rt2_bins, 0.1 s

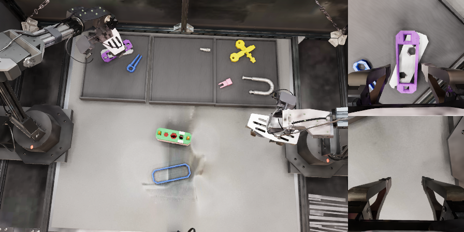R 12 -269 102, -1 0 -100, -32 -95 0, 49. L 325 244 37, 0 0 -100, 80 60 0, 49. Camera -164 10 1061, 23 1 -97, 5 -100 0

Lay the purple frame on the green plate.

0 128 128 128 128 128 128 12 128 128 126 128 128 128 15
